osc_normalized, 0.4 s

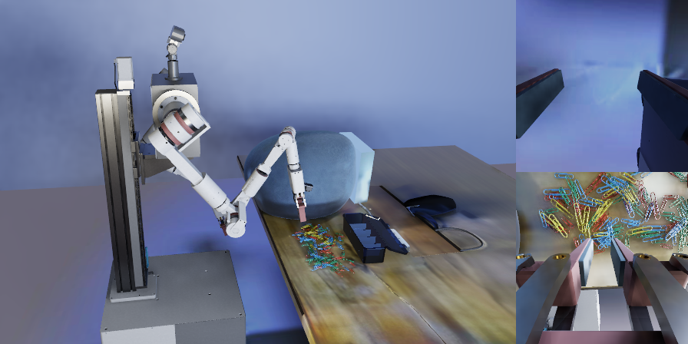R 480 -341 93, 17 -2 -99, -6 -100 1, 21. L 284 432 -336, 30 0 -95, 1 -100 0, 78. Base. Camera 31 -1959 873, 16 92 -34, 98 -17 0

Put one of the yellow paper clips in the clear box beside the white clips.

[-0.016, 0.006, -0.036, 0.005, -0.040, -0.014, 0.47, 0.000, 0.000, 0.000, 0.000, 0.000, 0.000, -1.00, 0.000, 0.000, 0.000]
